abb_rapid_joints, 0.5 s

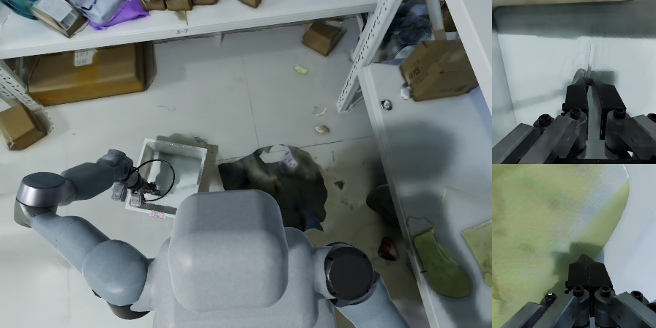R joints -138 58 107 80 -15 35 -43, 9 -813 389, 53 -32 -79, 67 -41 62, 0. L joints 0 -41 93 -66 78 -33 -14, 368 304 48, -8 -31 -95, 24 92 -32, 7. Camera -40 -23 1554, 32 -1 -95, -7 -100 -1
T_ROB_R: MoveAbsJ [-138.2,57.9,107.4,80.4,-15.3,34.5,-43.4], vmax, fine, tool0;
T_ROB_R: g_MoveTo 0.0;
T_ROB_L: MoveAbsJ [-0.1,-40.9,93.0,-65.8,78.1,-32.9,-13.7], vmax, fine, tool0;
T_ROB_L: g_MoveTo 6.7;

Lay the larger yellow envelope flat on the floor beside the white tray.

T_ROB_R: MoveAbsJ [-136.8,57.4,103.7,79.3,-17.7,33.9,-39.7], vmax, fine, tool0;
T_ROB_L: g_MoveTo 0.0;
